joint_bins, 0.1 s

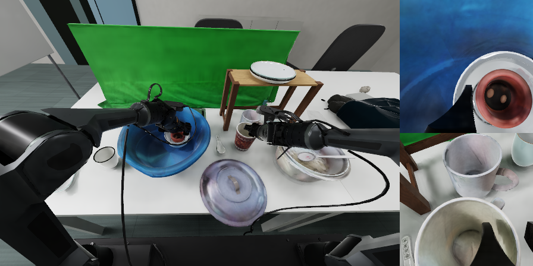R joints 24 98 -52 -70 29 104, 406 -224 111, 70 -18 -70, -34 -94 -10, 39. L joints -26 110 -75 17 31 -27, 436 129 84, 49 -7 -87, -16 -99 -1, 78. Camera 6 43 527, 68 -3 -73, -1 -100 3

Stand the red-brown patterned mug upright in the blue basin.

128 128 127 129 128 127 85 128 128 127 128 128 128 215
